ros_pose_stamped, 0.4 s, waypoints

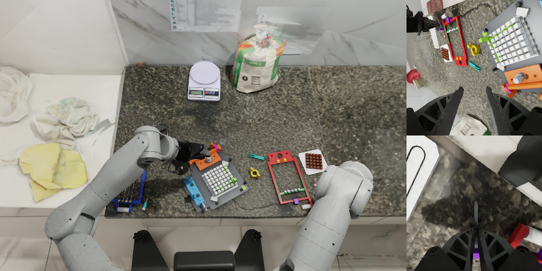R 364 -501 18, 4 2 -100, -57 82 0, 3. L 464 -24 226, 18 -71 -68, 7 70 -71, 35. Camera 8 12 1236, 47 -2 -88, -2 -100 2
right_pose: {position: {x: 0.3644, y: -0.5008, z: 0.0180}, orientation: {x: -0.296, y: 0.955, z: 0.005, w: 0.024}}
right_gripper: {position: 0.0034}
left_pose: {position: {x: 0.4640, y: -0.0241, z: 0.2258}, orientation: {x: -0.003, y: 0.916, z: -0.389, w: 0.095}}
left_gripper: {position: 0.0346}

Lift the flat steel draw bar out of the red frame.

right_pose: {position: {x: 0.3651, y: -0.4608, z: 0.0580}, orientation: {x: -0.297, y: 0.955, z: 0.010, w: 0.022}}
right_gripper: {position: 0.0000}
left_pose: {position: {x: 0.4635, y: -0.0232, z: 0.2257}, orientation: {x: -0.003, y: 0.916, z: -0.389, w: 0.095}}
left_gripper: {position: 0.0348}
